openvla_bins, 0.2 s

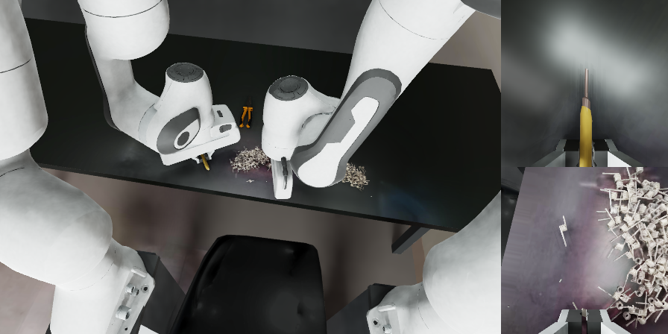R 68 13 824, 0 55 83, -5 -83 55, 3. L -124 -26 852, 0 55 84, 92 -33 22, 10. Camera 707, 0 -55 -83

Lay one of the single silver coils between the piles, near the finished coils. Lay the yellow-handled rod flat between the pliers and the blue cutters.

129 124 123 128 128 128 0 129 120 119 127 129 130 0
